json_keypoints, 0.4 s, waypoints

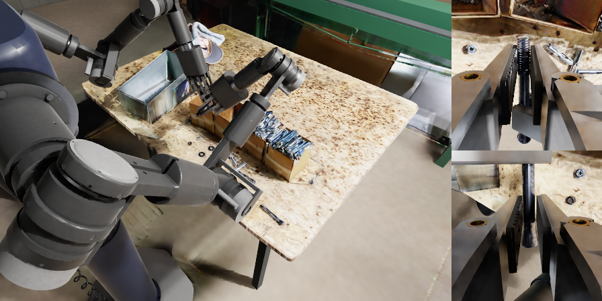R 457 -42 168, -17 64 -75, 20 -72 -66, 10. L 495 -21 164, 9 -34 -94, 24 -91 35, 9. Camera 9 -657 766, 46 52 -72, 75 -67 0
{"right": {"points": [477.1, -119.0, 257.8, 453.9, -31.1, 178.0, 459.8, -53.0, 157.9]}, "left": {"points": [484.6, 19.4, 276.3, 498.8, -34.5, 169.0, 491.7, -7.9, 158.8]}}

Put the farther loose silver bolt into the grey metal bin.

{"right": {"points": [477.0, -119.1, 258.1, 450.8, -20.6, 188.1, 462.6, -63.8, 148.4]}, "left": {"points": [485.7, 21.2, 276.5, 498.9, -28.1, 167.4, 494.1, -10.0, 160.5]}}
